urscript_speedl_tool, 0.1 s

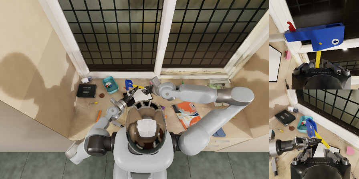R 50 971 571, -41 77 49, 77 0 64, 33. L 1 1081 650, 61 9 79, 16 -99 -1, 20. Camera 1309, -2 86 50, 100 2 0

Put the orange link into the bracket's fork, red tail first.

speedl(in_tool([0.000, 0.000, 0.000, 0.00, 0.00, 0.00]), a=5) # right
rq_move(171) # right
speedl(in_tool([0.004, -0.009, -0.117, 0.51, -0.18, 0.11]), a=5) # left
rq_move(206) # left
